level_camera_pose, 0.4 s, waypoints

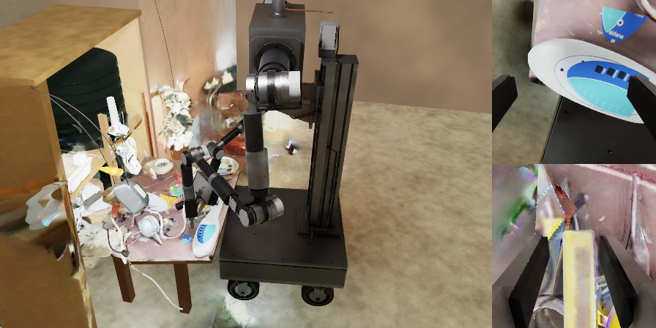R -220 1297 1519, -36 90 -24, -55 0 83, 27. L -215 1156 1301, 0 100 0, -20 0 98, 62. Base. Camera 1319, 0 56 83, 100 0 0
R445824630464590476445500583027 L446789575500600500480500598062 B500500500

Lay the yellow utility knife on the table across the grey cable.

R445824629464590476445500583023
